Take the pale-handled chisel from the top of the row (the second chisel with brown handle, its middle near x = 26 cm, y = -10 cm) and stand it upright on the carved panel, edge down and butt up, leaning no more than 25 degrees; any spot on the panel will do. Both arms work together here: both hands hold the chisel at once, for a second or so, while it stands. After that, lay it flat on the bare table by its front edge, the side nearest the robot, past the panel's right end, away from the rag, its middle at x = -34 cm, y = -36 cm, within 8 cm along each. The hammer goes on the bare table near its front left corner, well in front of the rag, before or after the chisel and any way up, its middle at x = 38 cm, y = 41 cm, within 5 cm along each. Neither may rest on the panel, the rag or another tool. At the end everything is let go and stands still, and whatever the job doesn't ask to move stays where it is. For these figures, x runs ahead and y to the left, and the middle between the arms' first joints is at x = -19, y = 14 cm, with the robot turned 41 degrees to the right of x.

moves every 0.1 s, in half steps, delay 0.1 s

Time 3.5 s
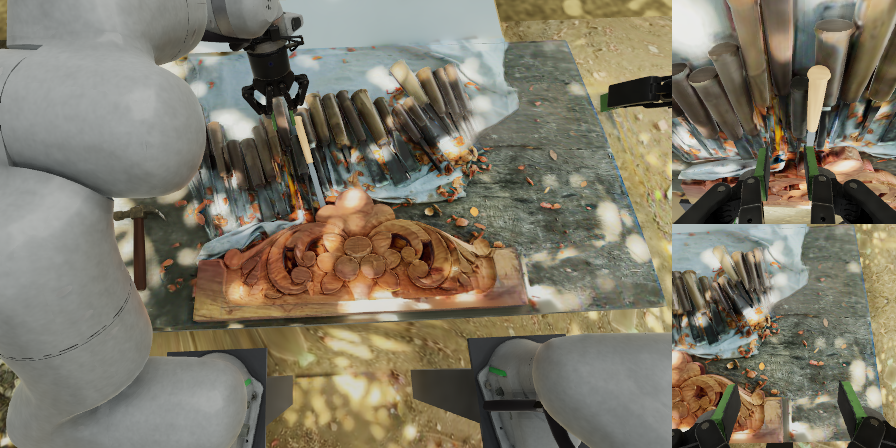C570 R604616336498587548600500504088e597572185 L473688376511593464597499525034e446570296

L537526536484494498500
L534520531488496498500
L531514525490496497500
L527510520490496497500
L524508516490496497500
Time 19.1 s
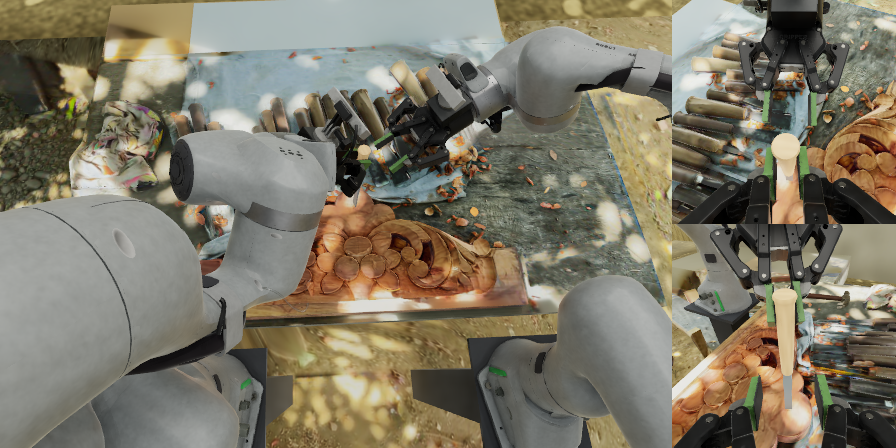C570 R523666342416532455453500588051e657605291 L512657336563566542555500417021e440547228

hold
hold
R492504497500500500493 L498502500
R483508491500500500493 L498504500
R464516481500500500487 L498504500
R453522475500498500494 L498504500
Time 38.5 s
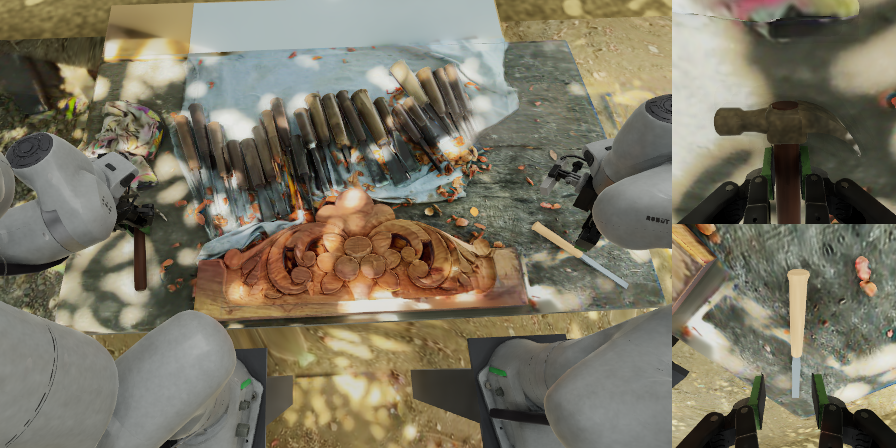C570 R628694311518597481559504580045e619550236 L390714323500600501598500518024e419555268

R516494504502502488500 L501492496500500500476
R512494504501502492500 L501492496
R508496503 L501492496
R504498503 L501492496
L501492496
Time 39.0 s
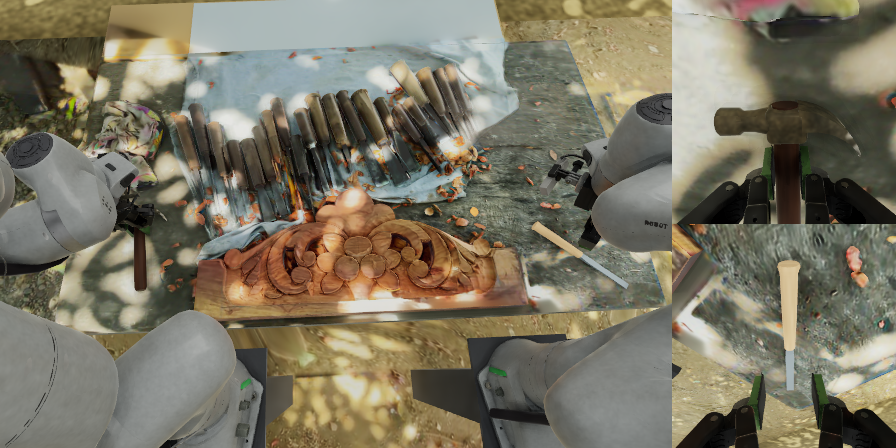C570 R630693312523596482560501580045e618550236 L390714323500600501598500518024e419555268

L501492496
L501492496
L501492496
L501492496
L500492498
L500494500
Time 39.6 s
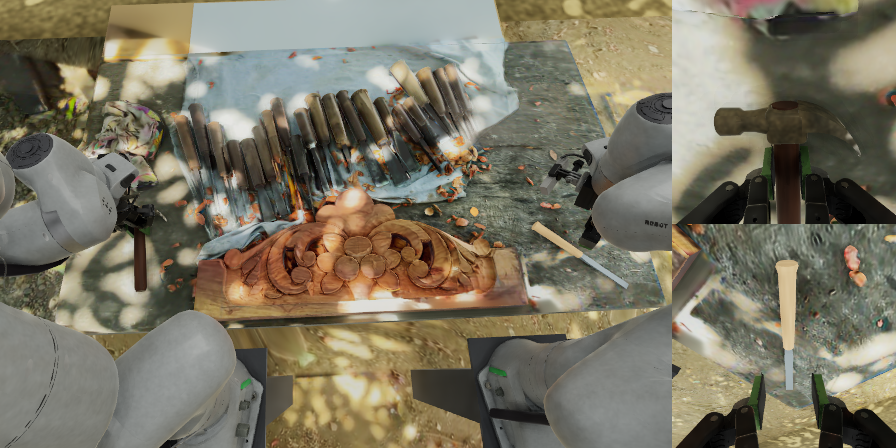C570 R630693312524596482560500580045e618550236 L391714323500600501598500518024e419555268

L500496502
hold
hold
hold
hold
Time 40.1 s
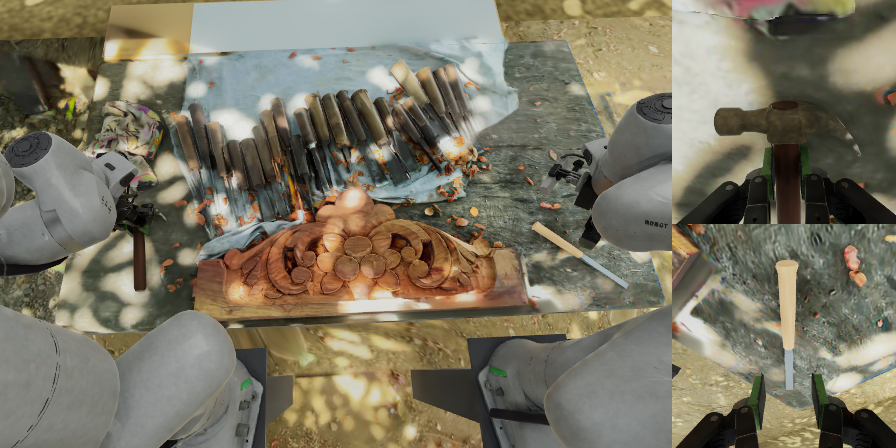C570 R630693312524596482560500580045e618550236 L391713323500600501598500519024e420554267

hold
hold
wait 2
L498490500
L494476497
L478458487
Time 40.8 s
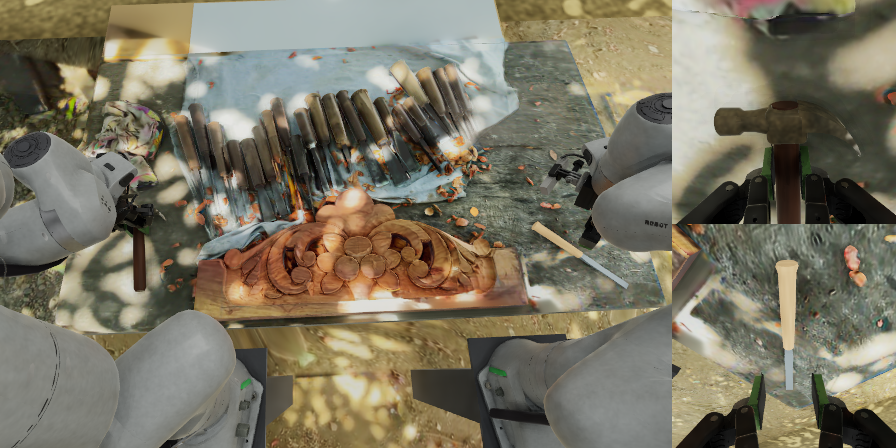C570 R630693312524596482560500580045e618550236 L391713322500600501598500518024e420554267

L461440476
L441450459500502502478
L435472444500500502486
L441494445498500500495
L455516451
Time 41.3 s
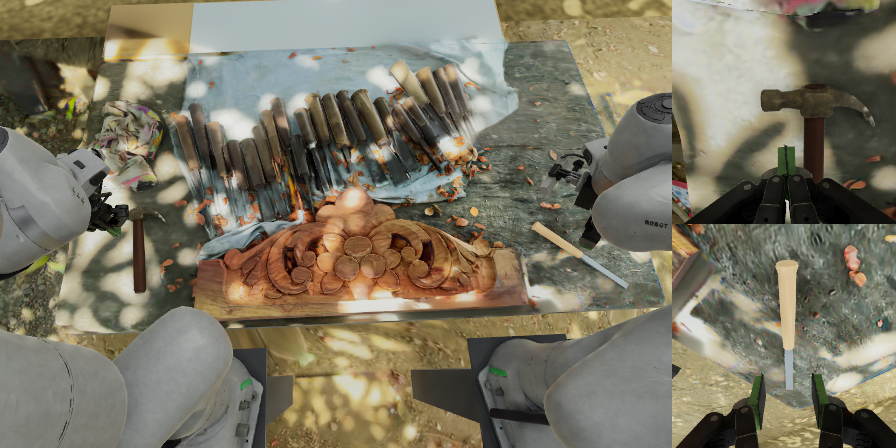C570 R630693312524596482560500580045e618550236 L382704318499600502598500518000e425550259

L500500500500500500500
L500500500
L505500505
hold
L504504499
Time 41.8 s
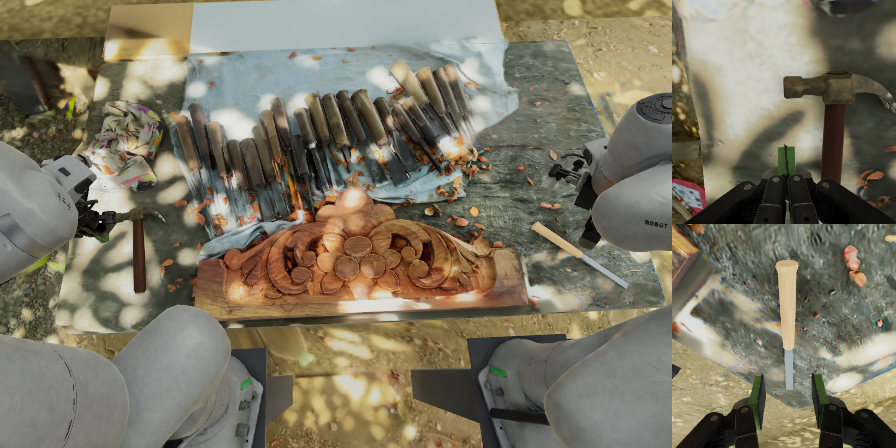C570 R630693312524596482560500580045e618550236 L378703315499600502598501517000e425550257

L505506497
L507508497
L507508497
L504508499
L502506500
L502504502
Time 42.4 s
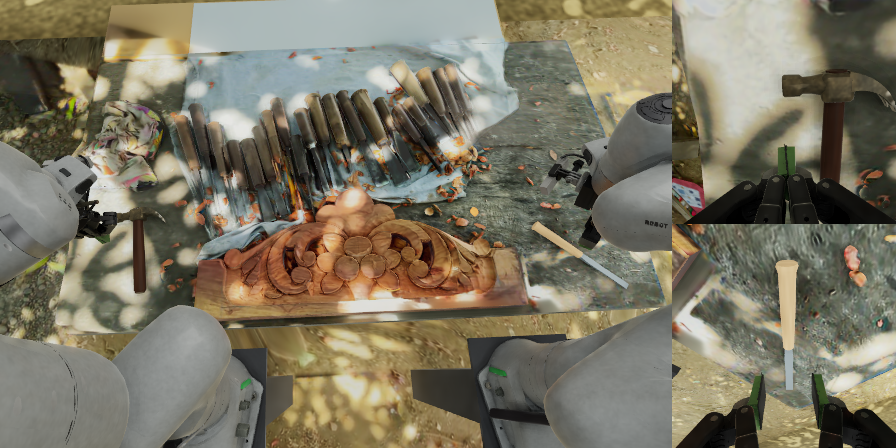C570 R630693312524596482560500580045e618550236 L378703315499600502598501517000e425550257

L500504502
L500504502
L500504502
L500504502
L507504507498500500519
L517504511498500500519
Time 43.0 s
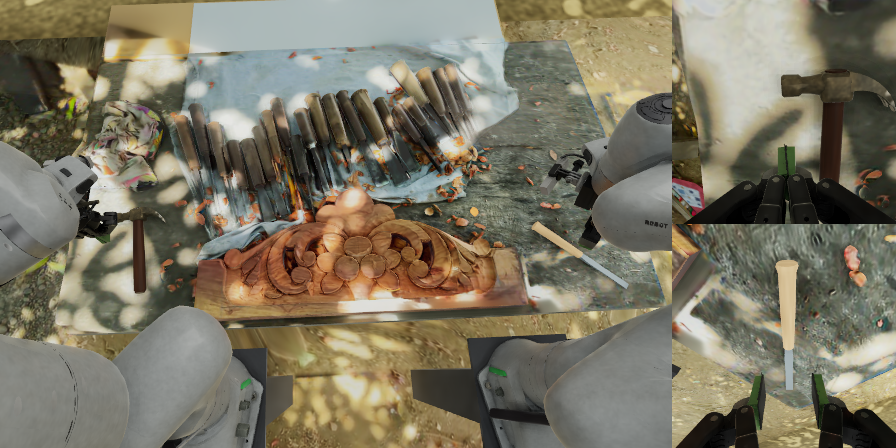C570 R630693312524596482560500580045e618550236 L379703315499600502598501517000e425550257

L531504521498498498539
L544504529498498498526
L554504534496496497537
L557504537496496497526
L548514531496498499512
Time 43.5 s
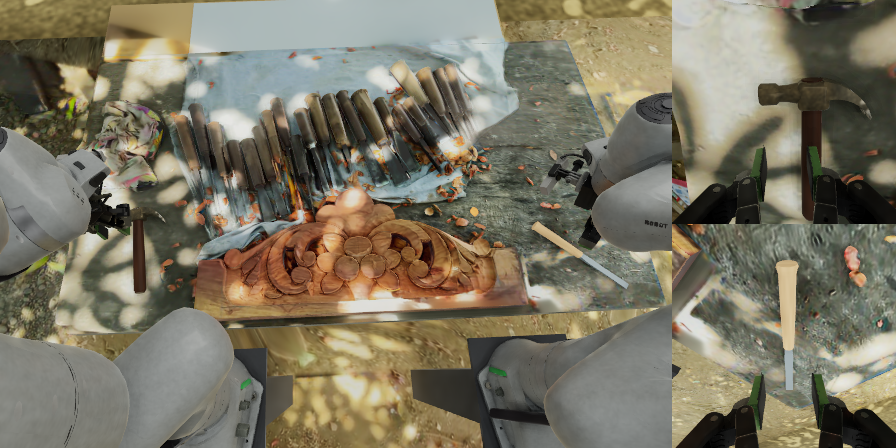C570 R630693312524595482560500580045e618550236 L385703319500600501598500517043e426550258

L535522525
L518536515498498500492
L506544511
L497546510
L494536513
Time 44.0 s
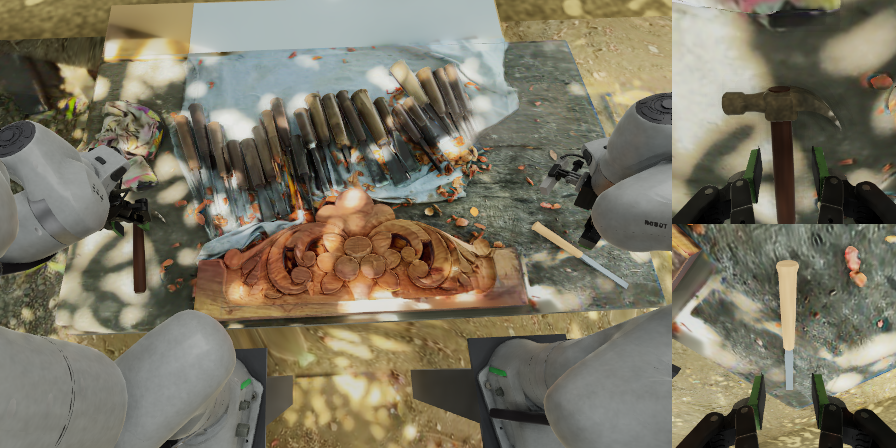C570 R630693312524595482560500580045e618550236 L392707321502600499598499519048e426551261

L490532513
L488528514
L488526514
L490526515
L492526515
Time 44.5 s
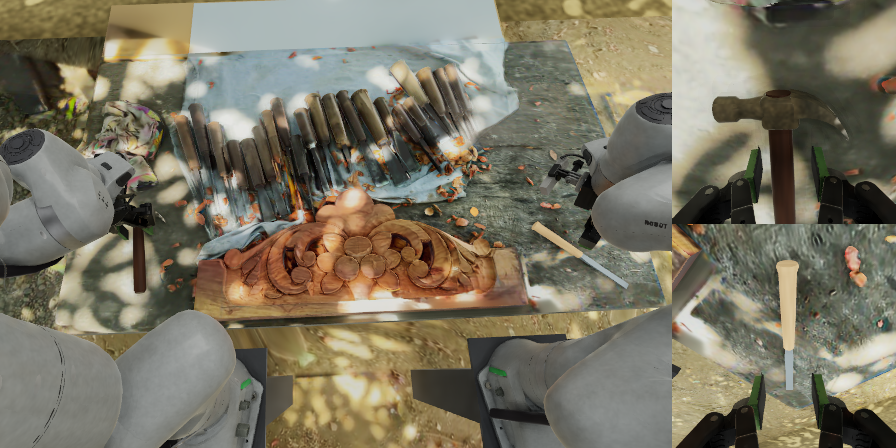C570 R630693312524595482560500580045e618550236 L392711321502600499598498519048e422553265

L492526515
L492522515
L492516515
L492512515
L492508515
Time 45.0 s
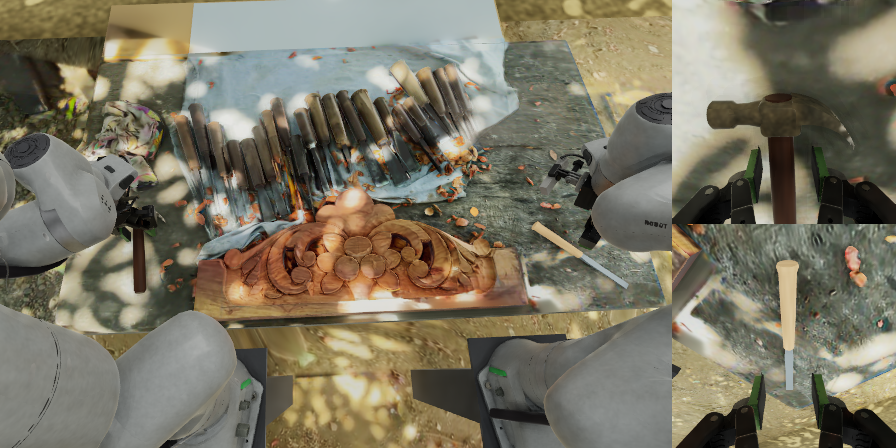C570 R630693312524595482560500580045e618550236 L391714320502600499598498519048e420554267

L494508515
L494508515
L494508513
L497508508
L497504504
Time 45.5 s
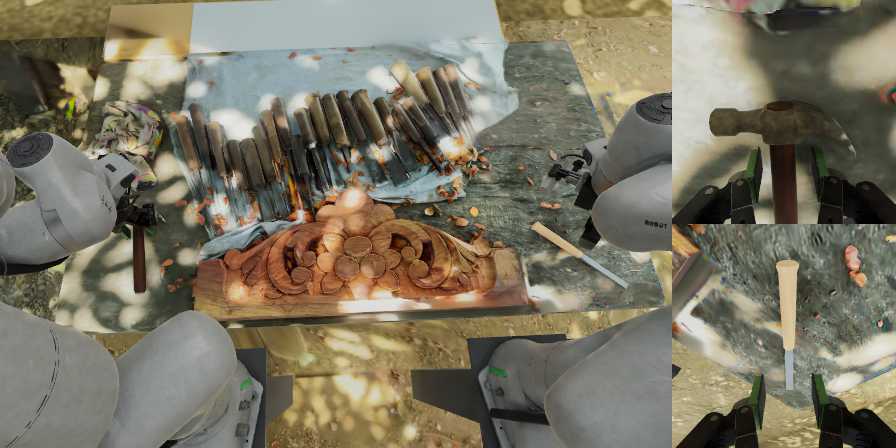C570 R630693312524596482560500580045e618550236 L391715322501600500598499519048e419555268

hold
hold
hold
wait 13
L500494498500500500494
L500492498500500500494
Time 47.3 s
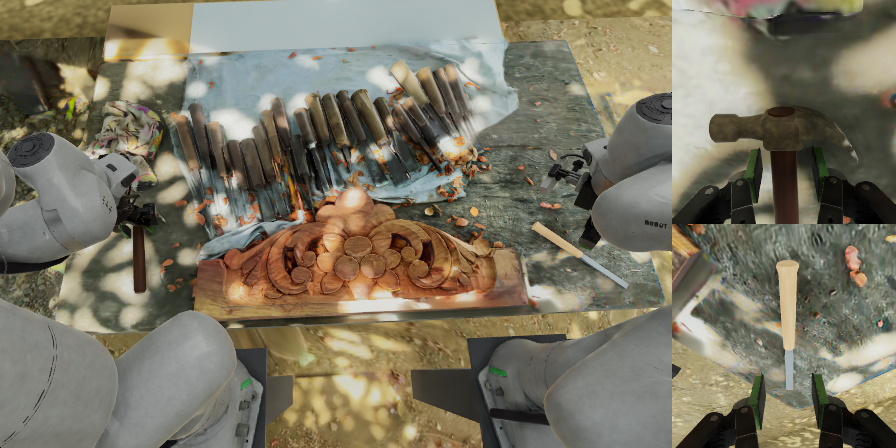C570 R630693312524596482560500580045e618550236 L390715323501600500598499519048e419555269

L500492498500500500460
L503494496500500500460
L503498494498500500460
L505500493498500498475
L505500495498500498477
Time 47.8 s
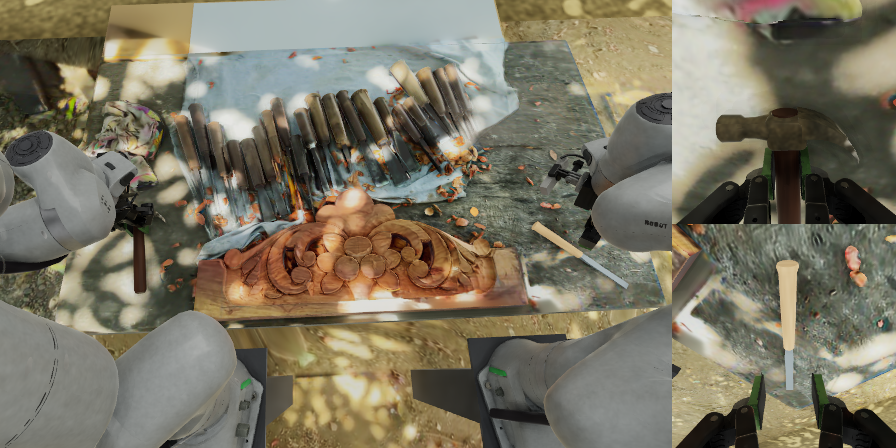C570 R630693312524596482560500580045e618550236 L390714323500600501598500519024e419555268

L505500495498500498477
L505500495498500498477
L505500495
L505500495
L505500495
L505500495
L503500496
hold
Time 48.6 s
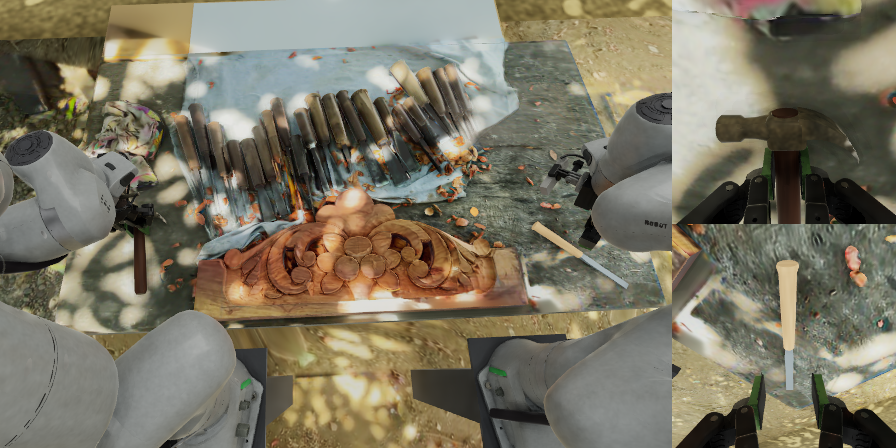C570 R630693312524596482560500580045e618550236 L390714323500600500598500519024e419555268

hold
hold
hold
hold
L498486500
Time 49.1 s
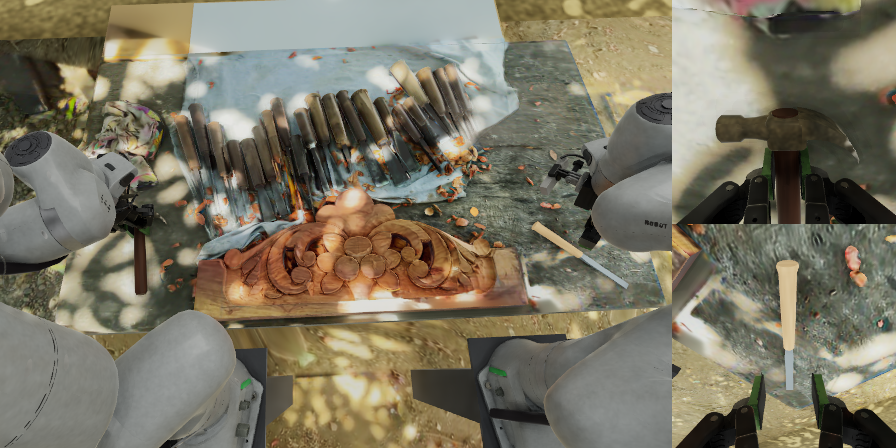C570 R630693312524596482560500580045e618550236 L391714322501600500598499519024e419555267

L494474497
L479456489
L460438482
L433442474505502507490
L422452468505502507490
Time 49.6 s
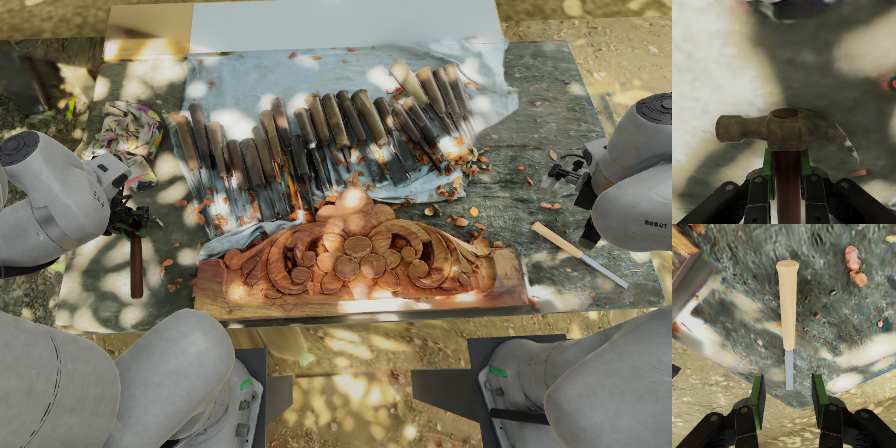C570 R630693312524596482560500580045e618550236 L389711319503600498598497519024e421553265

L426468469505502507490
L435488474503500505490
L444500484
L453504493
L456508500
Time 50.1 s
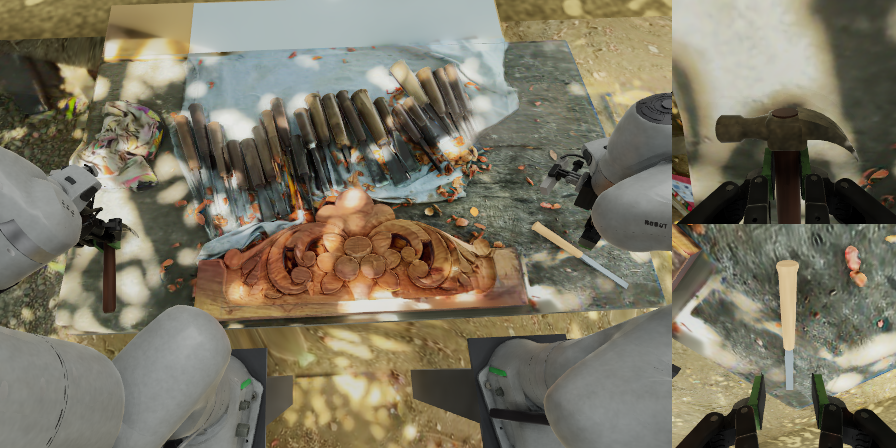C570 R630693312524596482560500580045e618550236 L379708312502600499598499518024e422551259

L459510502
L463512507
L462516509503502505490
L462518511503502505490
L462520513505502505490
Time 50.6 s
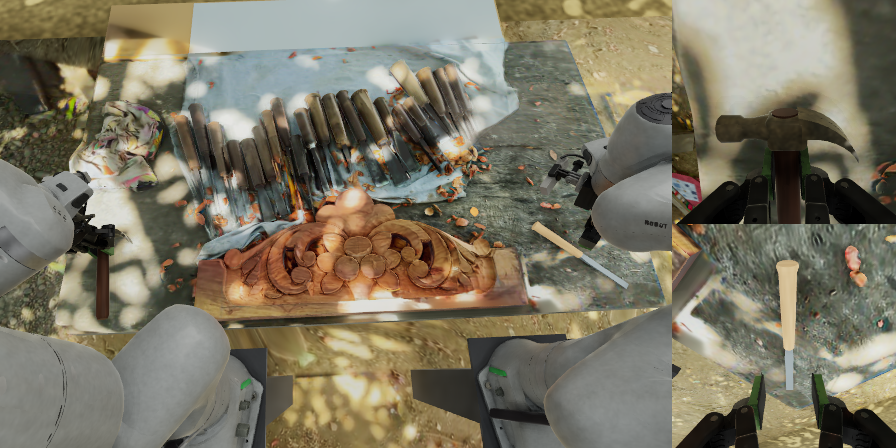C570 R630693312524596482560500580045e618550236 L376708309502600499598498518024e421551259

L459520514505502505490
L461516516505502505490
L465514519505502505490
L467510521505502505490
L468508524505500507490
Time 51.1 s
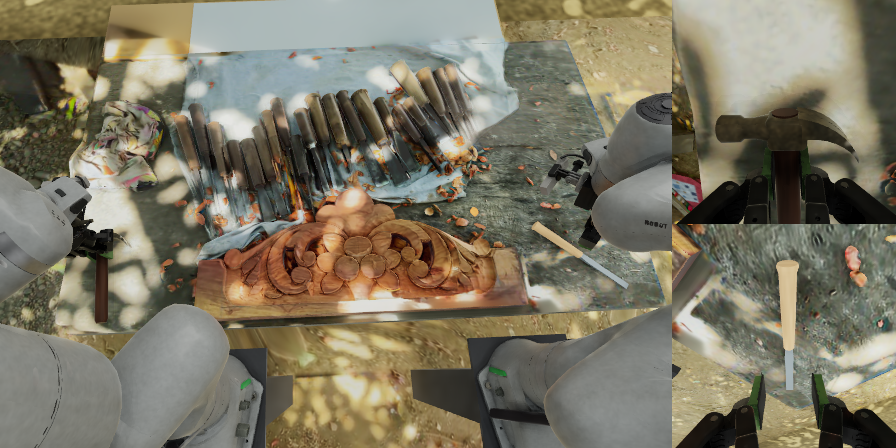C570 R630693312524596482560500580045e618550236 L375710307502600499598498518024e419552260

L468508524503500507490
L468508524503500507490
L475508521
L484508516
L494506511
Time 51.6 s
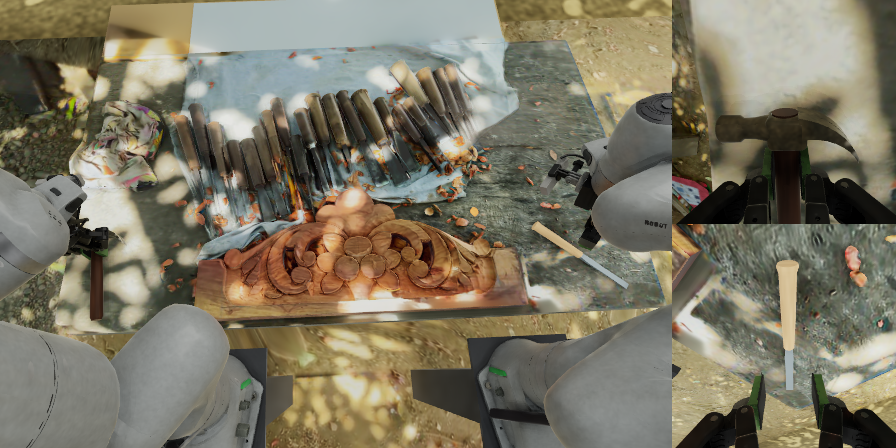C570 R630693312524596482560500580045e618550236 L371710309500600501598500518024e417553261

L501502506
L504498503
L502494498
L501494496
L501494496
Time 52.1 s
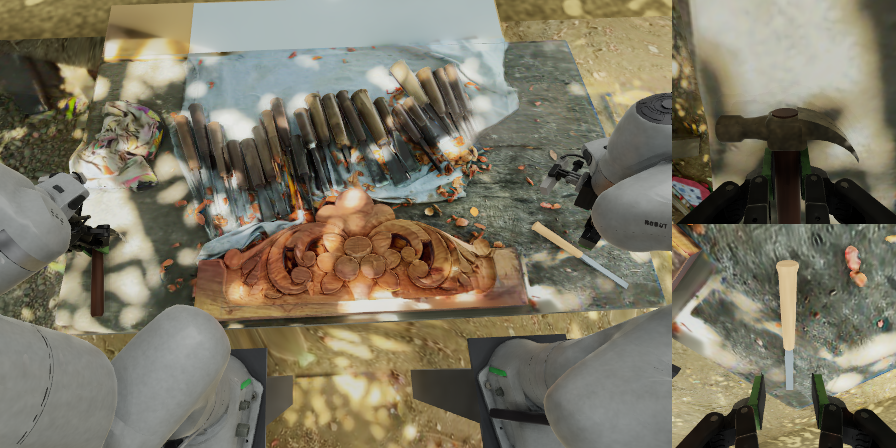C570 R630693312524596482560500580045e618550236 L371712311500600500598500518024e416554262

L501494496
L503494496
L502494498
L502500498
L502506498
L502506498
L503512496
L503518496
L505518497
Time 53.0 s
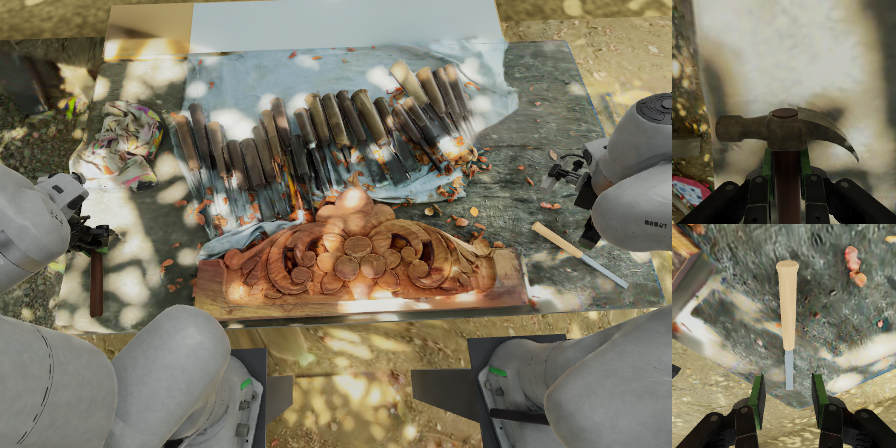C570 R630693312524596482560500580045e618550236 L371712310499600500598501518024e415554262

L504524499
L504530501
L504528501
L504530501
L504532501
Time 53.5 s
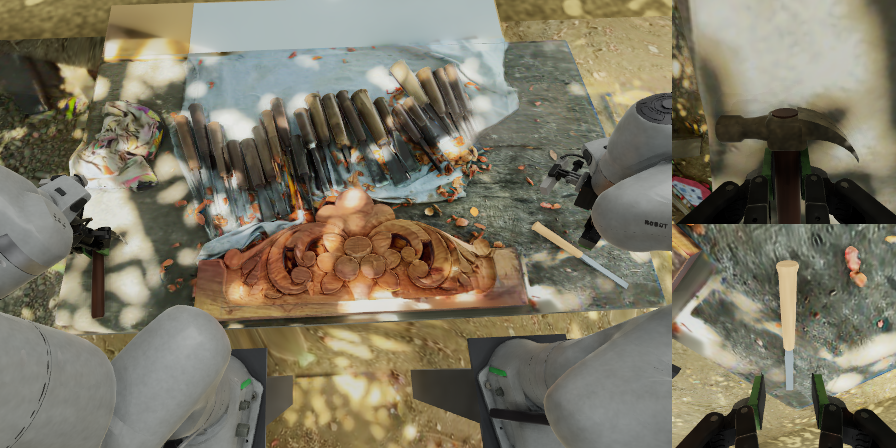C570 R630693312523596482560500580045e618550236 L371713310499600500598501518024e415555263

L502528502
L502530502
L500500500
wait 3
L500498500
hold
L500498500500500500521
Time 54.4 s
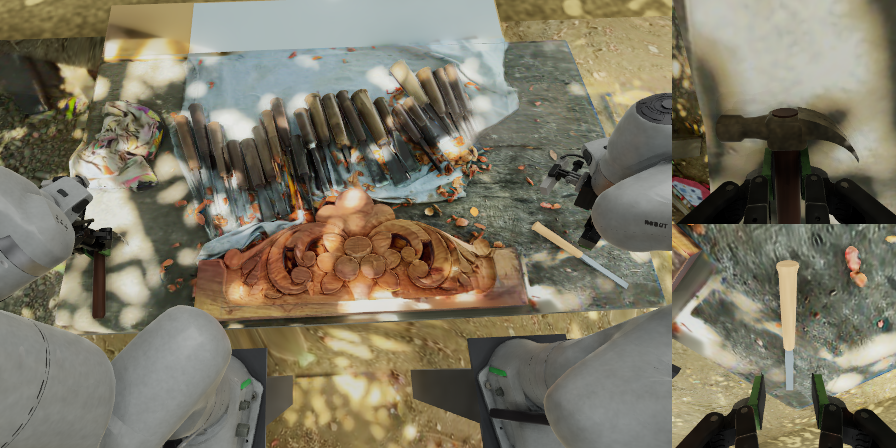C570 R630693312523596482560500580045e618550236 L371714310499600500598501518024e414555264

L500498498500500500521
L502498498500500500521
L502498498500500500514
L505502495
L507504493
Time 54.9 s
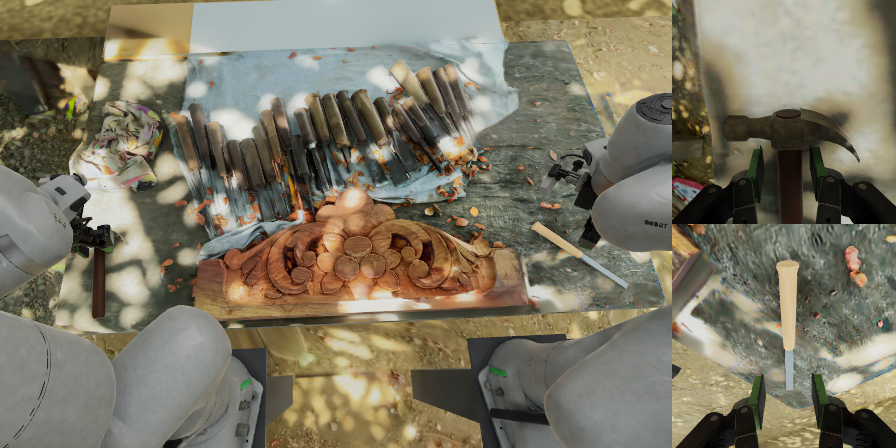C570 R630693312523596482560500580045e618550236 L370713311498600501598502518044e414555263

L507506493
L507506495
L507504495
L505504497
hold
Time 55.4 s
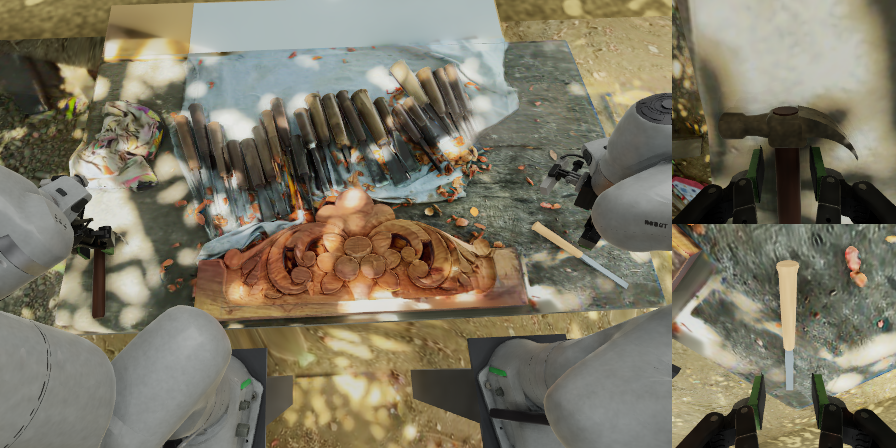C570 R630693312523596482560500580045e618550236 L371714310498600500598501518044e414555263

hold
L500482502500500500506
L500464502500500500506
L500426502500500500511
L500392502500500500506
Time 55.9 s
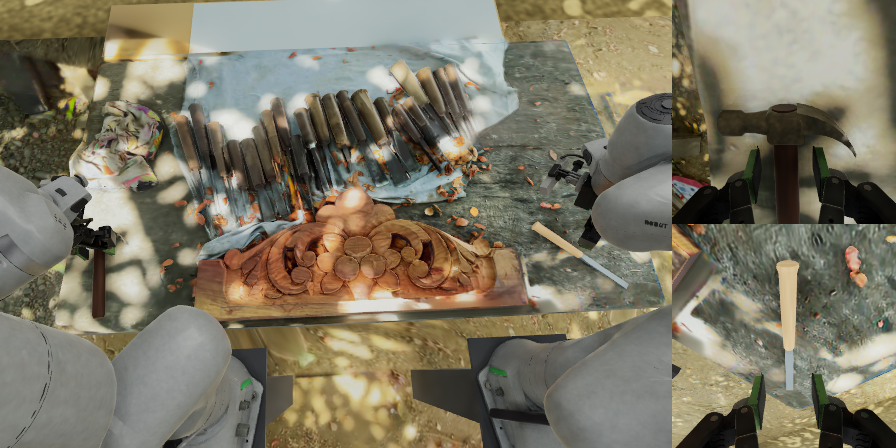C570 R630693312523596482560500580045e618550236 L371712310499600500598501518050e416554262

L498388500502502500505
L498396498
L501432494
L503464492
L503488494
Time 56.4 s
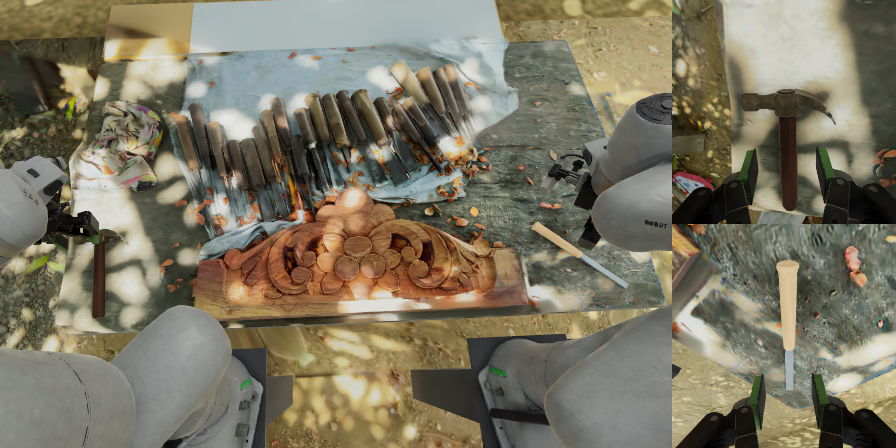C570 R630693312523596482560500580045e618550236 L371696310499600501598501518056e428548253

hold
hold
hold
hold
hold
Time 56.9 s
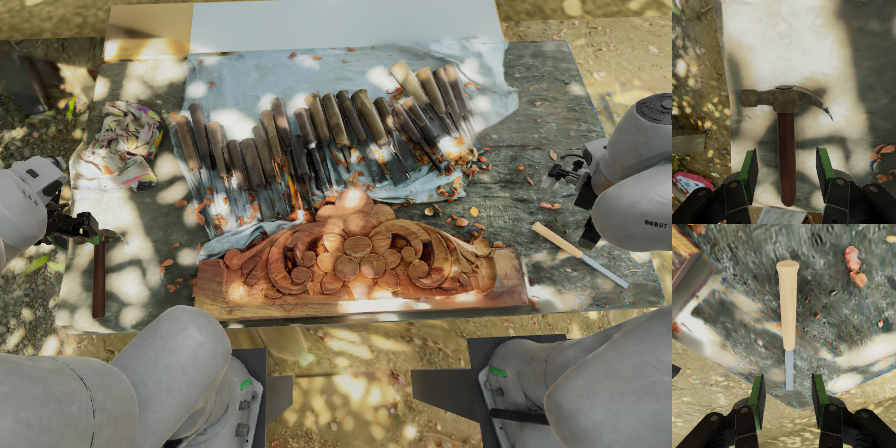C570 R630693312523596482560500580045e618550236 L371695310499600501598501518056e430548251

hold
hold
hold
hold
hold
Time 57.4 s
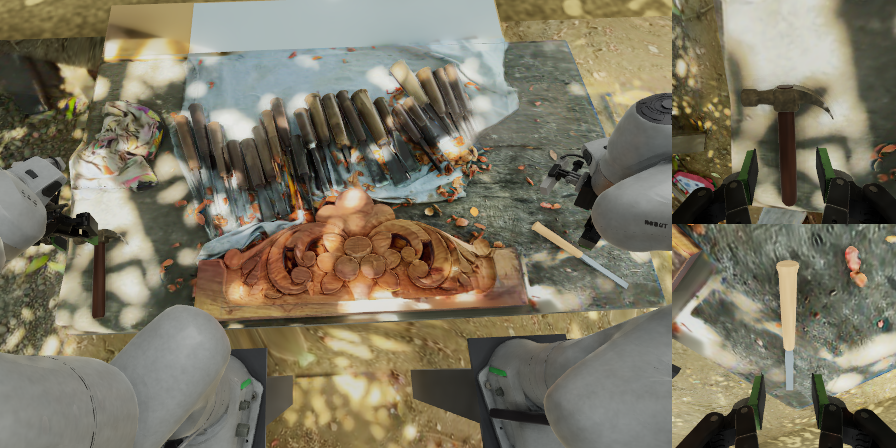C570 R630693312523596482560500580045e618550236 L371695310499600501598501518056e430548251

hold
hold
hold
hold
hold
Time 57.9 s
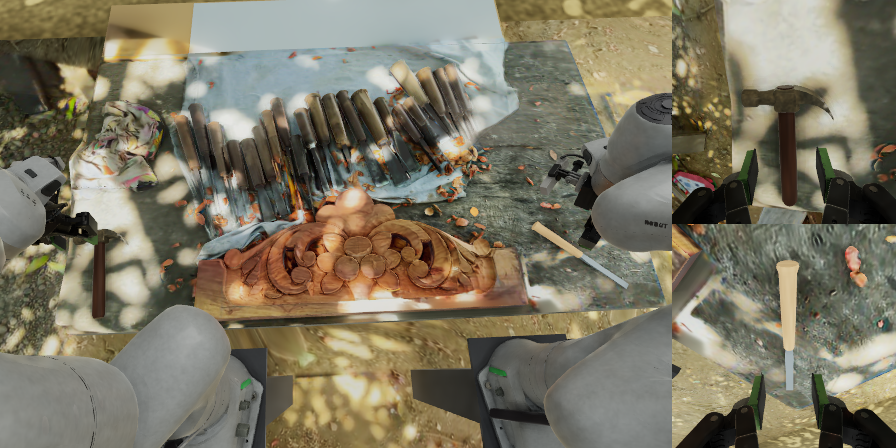C570 R630693312523596482560500580045e618550236 L371695310499600501598501518056e430548251

hold
hold
hold
hold
hold
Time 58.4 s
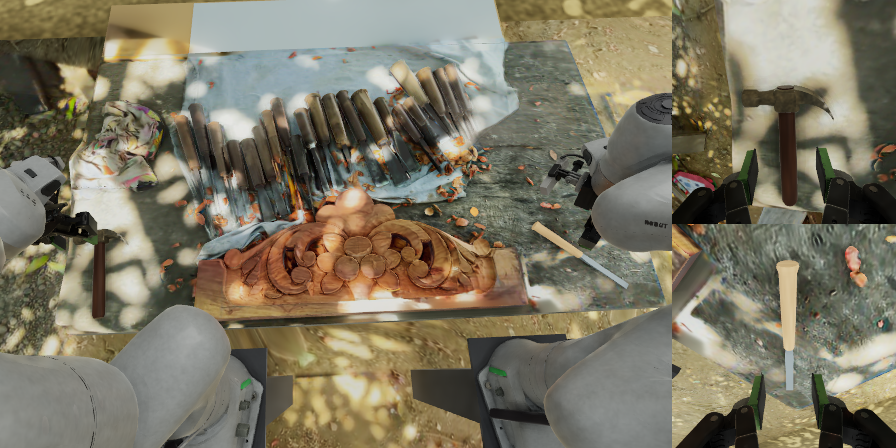C570 R630693312523596482560500580045e618550236 L371695310499600501598501518056e430548251

done
